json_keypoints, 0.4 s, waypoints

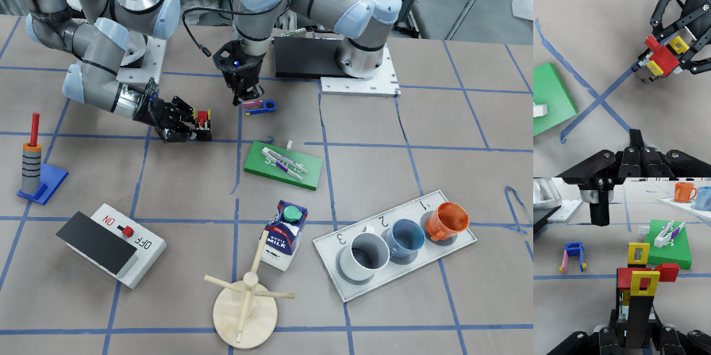R 299 -104 29, 1 87 -50, 100 -1 0, 35. L 262 -9 107, -1 -15 -99, -68 -73 12, 0. Camera 881 -1 772, -51 8 -86, 2 100 8
{"right": {"points": [298.2, -208.3, 88.5, 271.5, -104.2, 28.5, 327.0, -104.7, 28.6]}, "left": {"points": [263.3, 8.8, 225.4, 255.3, -16.2, 107.9, 268.9, -1.7, 105.6]}}

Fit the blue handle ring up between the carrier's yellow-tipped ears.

{"right": {"points": [298.2, -208.4, 88.5, 289.3, -104.3, 28.5, 309.3, -104.5, 28.6]}, "left": {"points": [187.2, 84.1, 176.7, 184.1, 51.7, 60.7, 203.6, 56.0, 60.7]}}
